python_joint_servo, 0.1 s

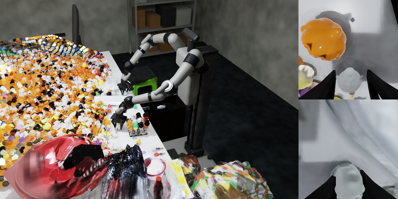R joints -50 64 -75 -84 -17 -5 -44, 391 -359 15, 8 3 -100, 94 32 8, 29. L joints -50 10 -61 -53 -39 -1 -62, 557 56 16, 13 2 -99, -78 61 -10, 42. Camera 868 1480 1242, -30 -77 -56, -93 36 0
right.servo_j([-0.875, 1.122, -1.312, -1.469, -0.302, -0.094, -0.771])
right.gripper.move(0.029)
left.servo_j([-0.874, 0.182, -1.069, -0.929, -0.680, -0.013, -1.081])
left.gripper.move(0.042)

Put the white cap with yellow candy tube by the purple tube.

right.gripper.move(0.000)
left.gripper.move(0.000)
